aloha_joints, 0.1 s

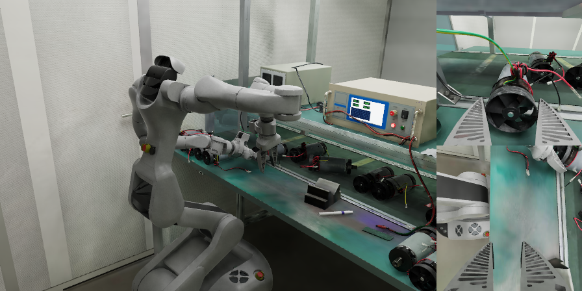R joints 73 -87 -146 -160 33 -71 43, 200 -215 156, 22 13 -97, 97 -7 22, 57. L joints 62 32 46 -114 -47 18 55, 477 88 50, 92 0 -38, 1 -100 1, 109. Base. Camera -964 -1242 815, 61 71 -34, 76 -65 0
[1.077, 0.551, 0.799, -1.984, -0.813, 0.318, 0.958, 0.91, 1.277, -1.524, -2.551, -2.794, 0.572, -1.233, 0.752, 0.47, 0.000, 0.000, 0.000]

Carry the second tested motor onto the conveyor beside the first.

[1.076, 0.551, 0.799, -1.984, -0.813, 0.319, 0.958, 0.74, 1.277, -1.524, -2.551, -2.794, 0.572, -1.233, 0.752, 0.48, 0.007, 0.000, -0.001]
